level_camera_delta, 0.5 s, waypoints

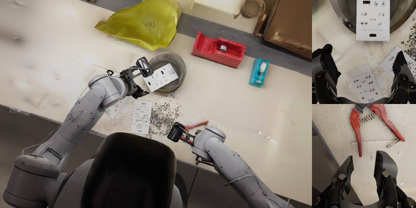R 165 1380 24, -2 100 5, 48 -3 88, 37. L -63 1368 253, 44 85 29, 53 1 -85, 93. Camera 1454, 0 99 12, 100 0 0

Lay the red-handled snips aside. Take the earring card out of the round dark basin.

R495508490494492497499 L510509493497504502499
